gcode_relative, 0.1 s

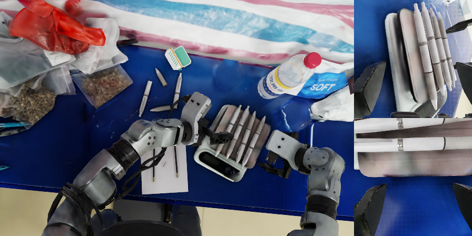R 239 -314 21, 20 40 -89, 89 -45 0, 76. L 283 -175 44, 16 -84 -51, -48 -52 71, 82. Camera 166 23 856, 17 -11 -98, 4 -99 12

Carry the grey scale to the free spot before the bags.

T1 G91 G1 X1.4 Y2.5 Z-1.5 A0.0 B0.0 C0.0 S75.1
T2 G91 G1 X-0.9 Y-2.0 Z-1.0
